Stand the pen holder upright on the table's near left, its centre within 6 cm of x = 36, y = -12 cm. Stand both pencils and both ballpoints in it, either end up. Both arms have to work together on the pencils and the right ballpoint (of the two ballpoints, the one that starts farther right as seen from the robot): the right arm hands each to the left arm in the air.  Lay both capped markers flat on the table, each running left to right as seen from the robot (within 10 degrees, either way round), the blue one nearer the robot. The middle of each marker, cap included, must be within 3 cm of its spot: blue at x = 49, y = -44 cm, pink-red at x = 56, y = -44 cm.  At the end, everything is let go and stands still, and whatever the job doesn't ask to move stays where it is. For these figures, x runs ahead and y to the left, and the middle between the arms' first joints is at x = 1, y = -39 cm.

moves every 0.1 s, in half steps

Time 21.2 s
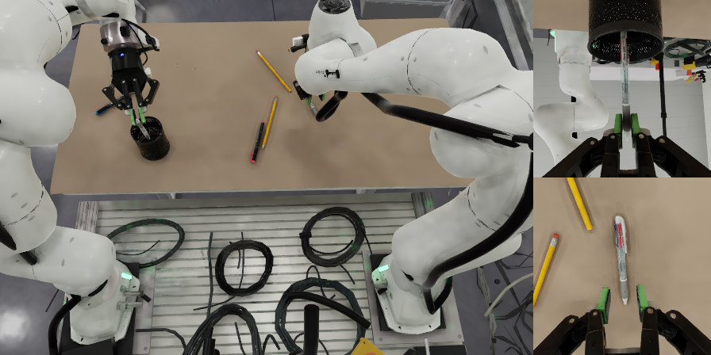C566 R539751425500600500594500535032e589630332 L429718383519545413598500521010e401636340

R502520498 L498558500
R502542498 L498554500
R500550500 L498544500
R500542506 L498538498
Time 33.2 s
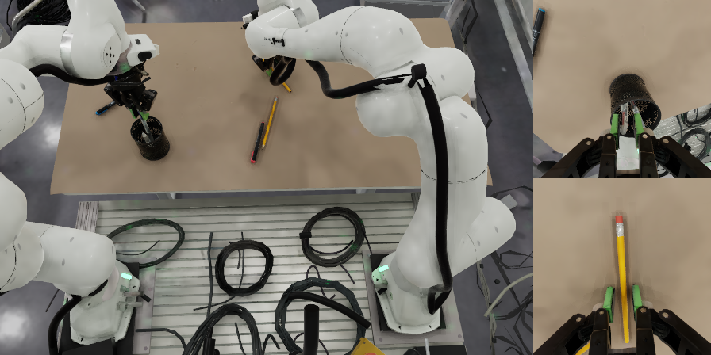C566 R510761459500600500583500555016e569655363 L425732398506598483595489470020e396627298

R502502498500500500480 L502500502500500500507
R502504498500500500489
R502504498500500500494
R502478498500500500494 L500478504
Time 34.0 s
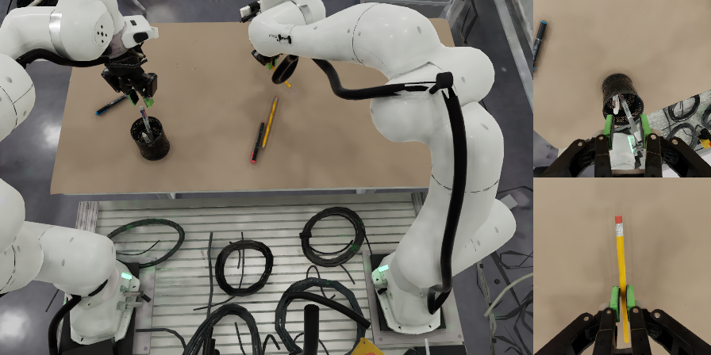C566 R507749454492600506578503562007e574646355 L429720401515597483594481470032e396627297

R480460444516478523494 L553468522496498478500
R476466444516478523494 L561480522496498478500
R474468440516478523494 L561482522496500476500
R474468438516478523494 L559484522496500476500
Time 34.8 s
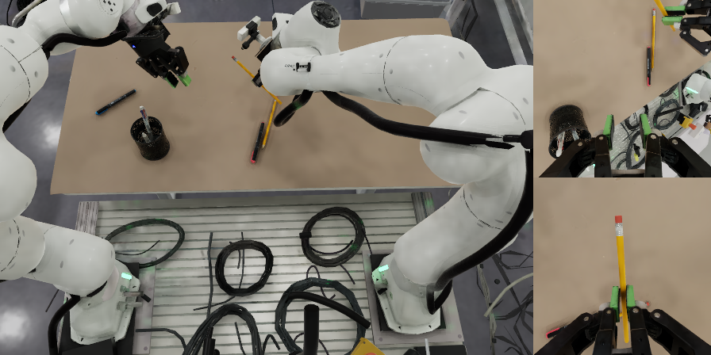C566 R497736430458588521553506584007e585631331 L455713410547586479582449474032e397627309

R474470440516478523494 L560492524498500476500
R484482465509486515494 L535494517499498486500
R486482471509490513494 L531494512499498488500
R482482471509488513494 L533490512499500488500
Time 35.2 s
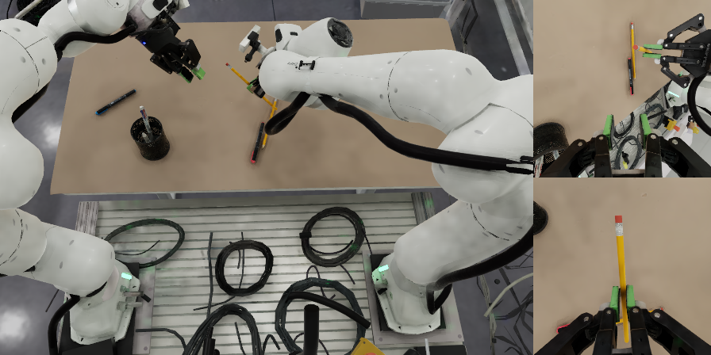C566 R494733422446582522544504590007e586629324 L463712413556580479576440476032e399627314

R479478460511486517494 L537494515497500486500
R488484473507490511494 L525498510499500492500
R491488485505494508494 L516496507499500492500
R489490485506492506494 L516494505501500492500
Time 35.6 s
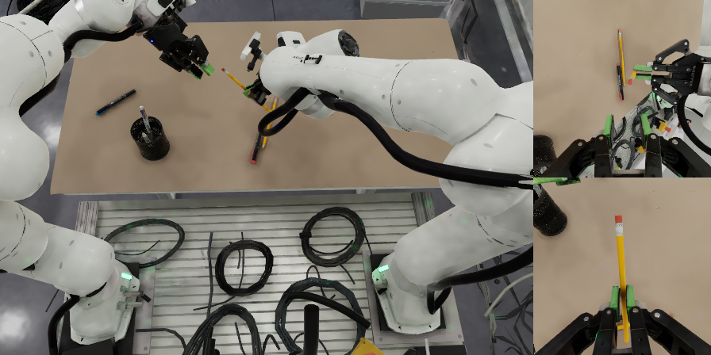C566 R492731417440576522537502593007e587628320 L468711415562576478572435477032e400628317

R487488481505492508494 L518496507499500492500
R489488483503494508494 L516498505498500494500
R491490485504494506494 L514496507500500494500
R491488487506494506494 L514496505500500494500
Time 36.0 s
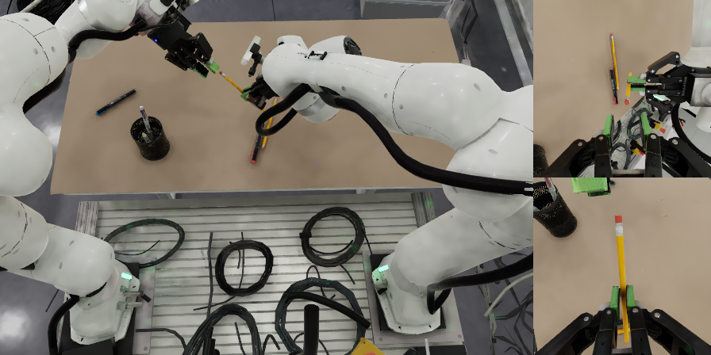C566 R490730414435573522533501594007e588628319 L471710416565573478569431478032e400628319

R491488485506494506494 L512498505500500494500
R493490487504496506494 L510498505
R494494494 L506498502
R496494498
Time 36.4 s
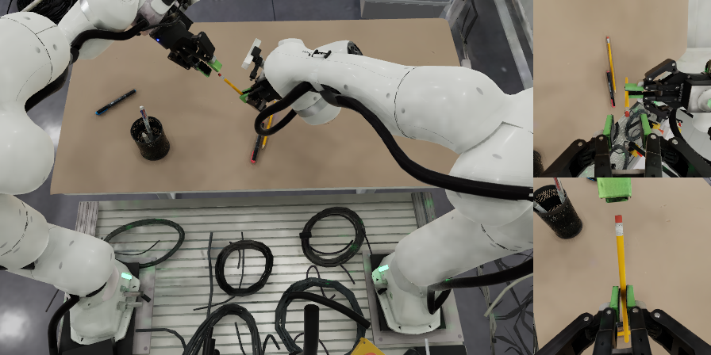C566 R490729412433571522532500595007e588628317 L473710417567571478568430477032e400628320

R496494500
R496494500
R496494500
R496494500
R496496500
hold
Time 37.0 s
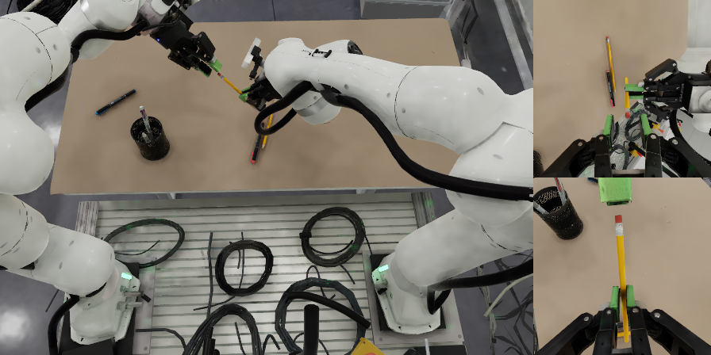C566 R489728412433571522531500595007e588628317 L473710417567571478568430477032e400628320

hold
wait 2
L508510497
L516518495
L521522493
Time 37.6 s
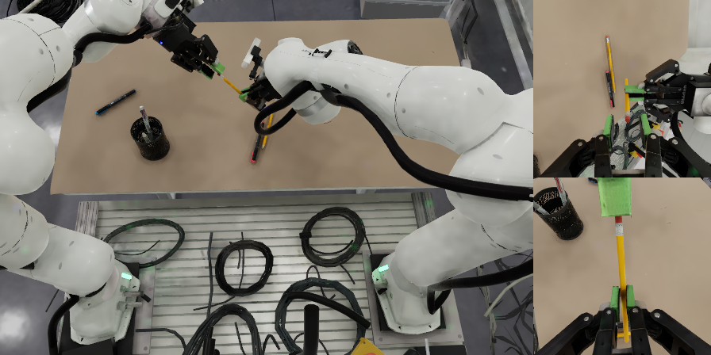C566 R489728412433571522531500595007e588628317 L475712416567571478568430478032e401629320

L512514497
L506510498
L508510499
L510512497
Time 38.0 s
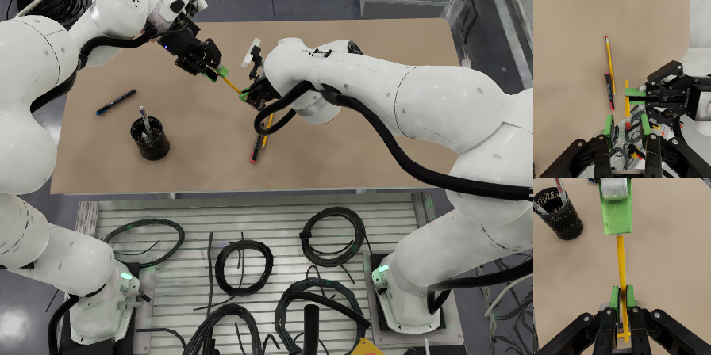C566 R489728412433571522531500595007e588628317 L477714416567571478568430478032e401629321

L512512497
L510512497
L506508498
L504506500500500498468
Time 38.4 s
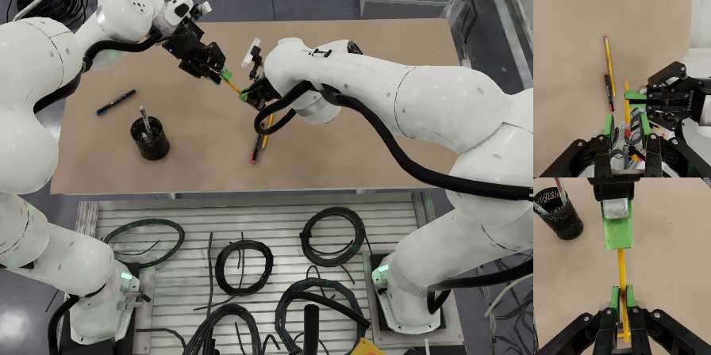C566 R489728412433571522531500595007e588628317 L479716415567571478568430478031e402629321

L500502500500500498468
L500502500500500500471
L500502500500500500480
L500500500500500500489
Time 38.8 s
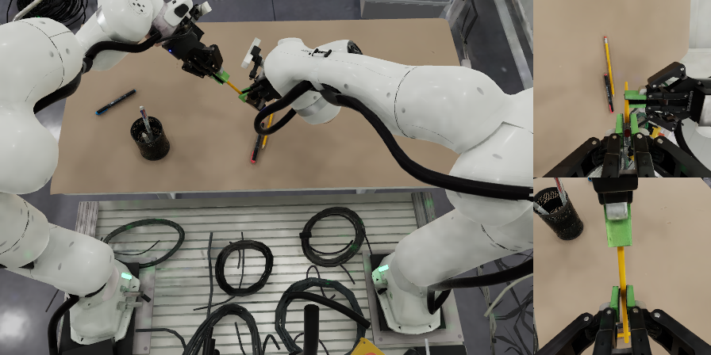C566 R489728412433571522531500595007e588628317 L479716415567571478567429478006e402629321

L500500500500500500494
L500500500500500500494
R502498500500500500525 L500500500500500500494
R502498498500500500525
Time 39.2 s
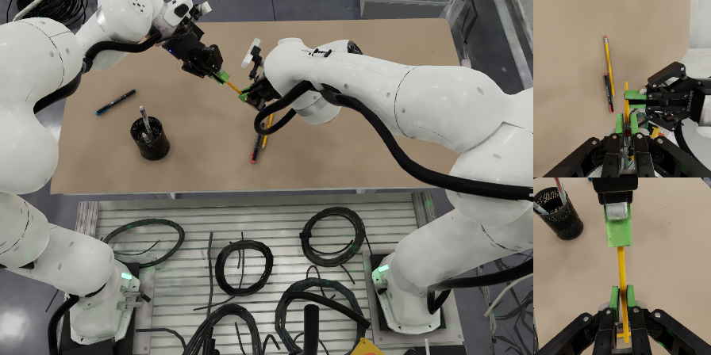C566 R489728412433571522531500595012e589628317 L479716415567571478567429478006e402629321

R518486495500500500524 L490486503
R537474491500500500516 L481470507
R541484491492514495507 L467450508500502502494
R530504494485526491500 L462444505502502506494
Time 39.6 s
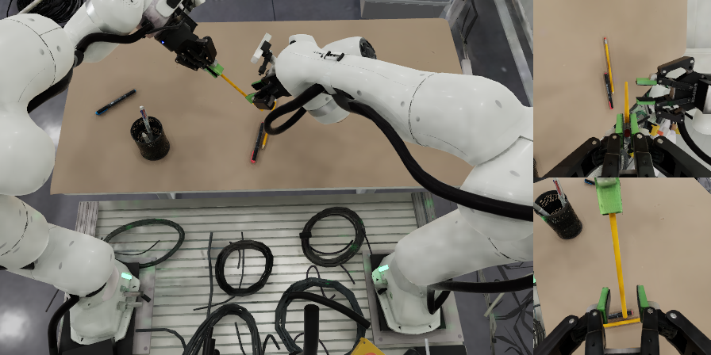C566 R495725411435572524538503593032e591627311 L475710417567571479568430477006e401628319

R516524499483530487500 L458452501503500510494
R518522505483532489500 L458460495505498514494
R520520507483532489500 L455468487507498515494
R516522503483532487500 L453468485507500515494
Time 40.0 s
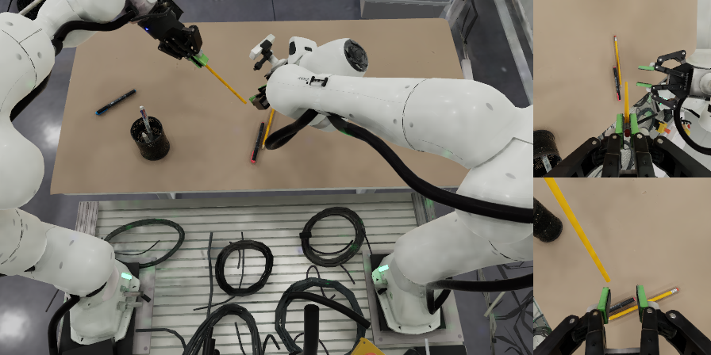C566 R498729412446580528558511581031e590627311 L466701416560578483574438475006e398627313

R514522503483532489500 L449476478505500514494
R516524505483532489500 L449480478505500514494
R514524507483532489500 L450486474507498515494
R512524505483532487500 L448486470507498515494
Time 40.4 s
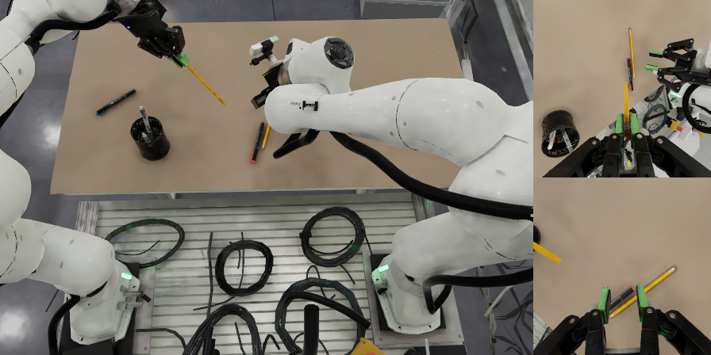C566 R501733413457586528574515565031e588627312 L457698413552584486579446473006e396627305

R512522507485532489500 L450490468507500515494
R512522507483532489500 L450492468505500512494
R512522507483532489500 L452496469505498512494
R510522507483532489500 L450496466507498515494
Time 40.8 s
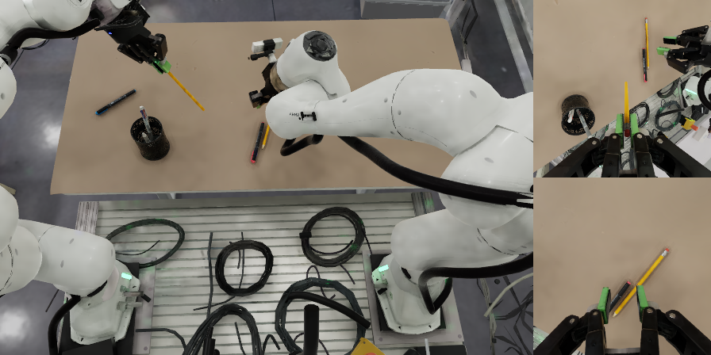C566 R503738414472593525590516541031e586628317 L445696406543590491585456471006e394627294

R512522507485532489500 L450494466507500515494
R510524505483530489500 L452494469507500515494
R510522507483530489500 L450496468507498515494
R510522507483532489500 L452496467507498515494
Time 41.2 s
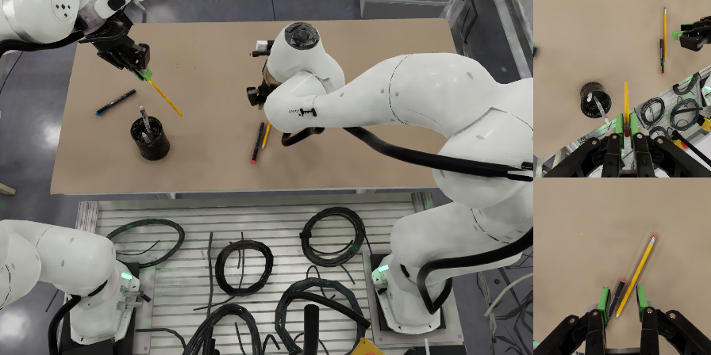C566 R504742415482597519597514521031e586629323 L436695401534594496589466469006e392628285

R510522507485532487500 L452496465507498515494
R510520505485530489500 L452496469507498515494
R506512504490518493500 L471498480503500508494
R506510504492516493500 L475498482502500506494
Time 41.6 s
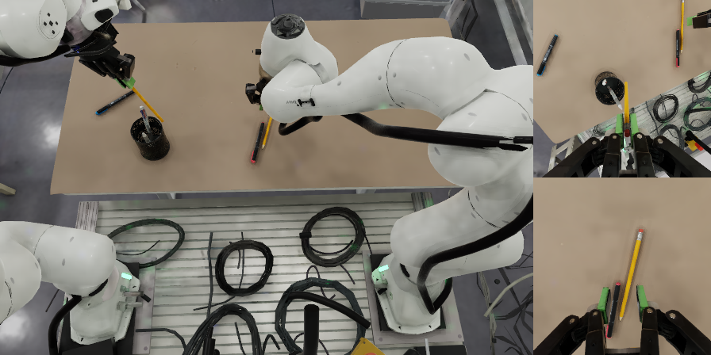C566 R506747416491599510600509499031e586631332 L427694394526597500592476469006e392632275

R508512503490520493500 L473500484504500506494
R506512504490518493500 L469498482505500508494
R506508506494512496500 L481496483504500504494
R506508502496510494500 L487500489502500504494
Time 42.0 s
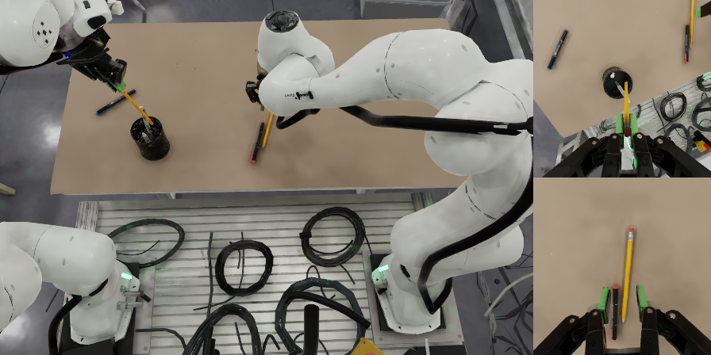C566 R507749416495600506599506489031e586632336 L423693392522598503593480468006e392633270

R504506498494510494500 L486500493502500506494
R506508504494510496500 L485498489502500506494
R506508506494510496500 L487498489
R506508502496510496500 L485500489502500504494
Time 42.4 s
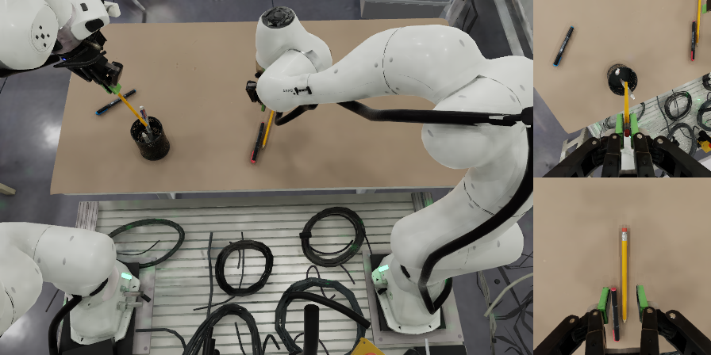C566 R508750416498600501598502481031e586634339 L420693390518598504593484468006e392634268

R504506500496510496500 L485500491
R504504502498508496500 L491498491502500504494
R504502502 L494500496
hold
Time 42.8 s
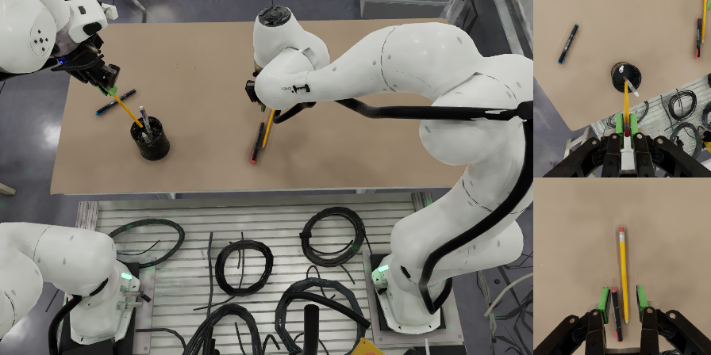C566 R508751416500600500597500477031e585634341 L419693389516599505594486468006e392635267

R504500500
R504500500
R504500500
hold
hold
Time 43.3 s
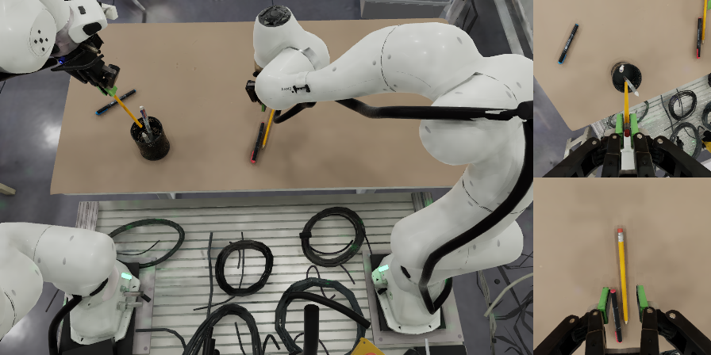C566 R508751416500600500597500477031e585634341 L418693389516599505594486468006e392635267

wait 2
L500520500
L500540500
L500558502
L502558500
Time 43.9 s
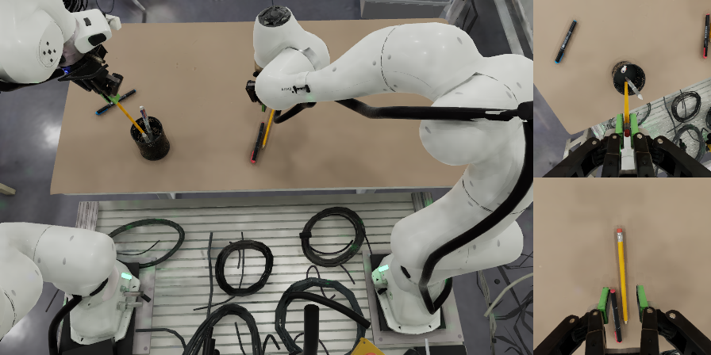C566 R508751416500600500597500477031e585634341 L418700389516599504594487468006e392635267

L504558500
L504558502
R500520504 L502556502
R500540506 L502552502
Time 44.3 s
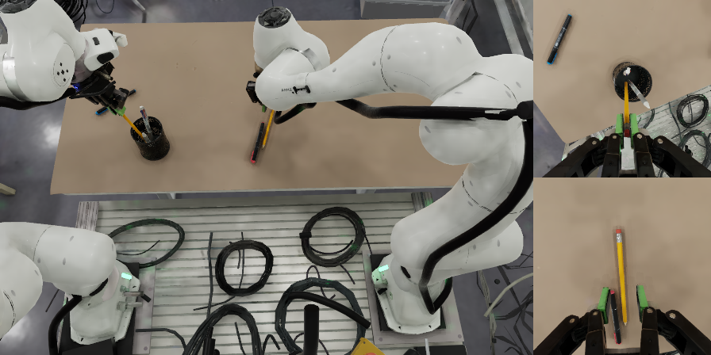C566 R508753417501600500597499476031e585635342 L418713388516599504594487468006e392635267

R498550506 L504542502
R498542506 L504536502
R500524504 L504524504
R498518500 L504518504
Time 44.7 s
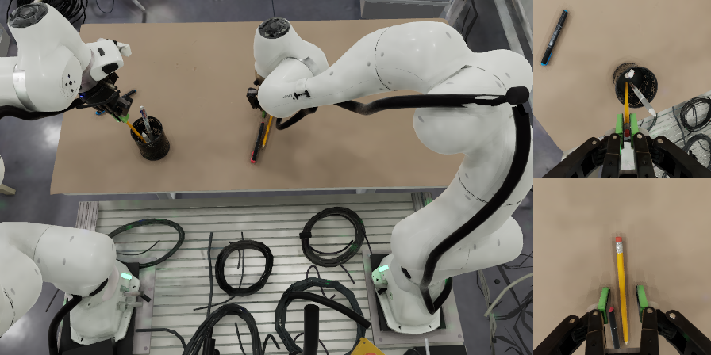C566 R508760417501600500597499477031e584637346 L418720389516599504594487468006e392634268

R498512502500500502469 L504510502502500498518
R498506502500500502469 L502506500500500498518
R500502502500500500472 L502502500500500498517
R500502500498500500481 L502498502500500500508
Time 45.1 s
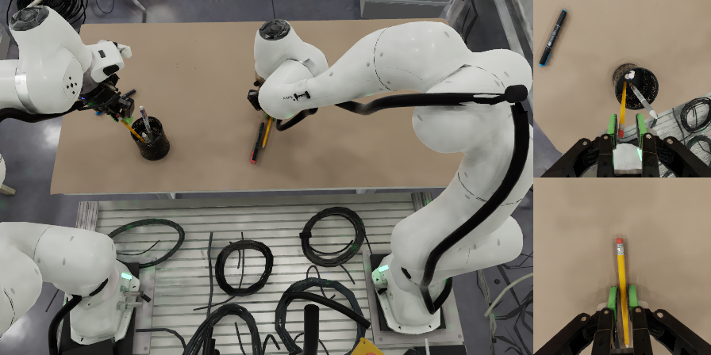C566 R508761417500600500597500476009e584637347 L418721389516599505594486468024e392634268

R500502498498500500489
R500502500498500500494
R498478500500500500494 L500484500
R498456500500500500494 L500468500
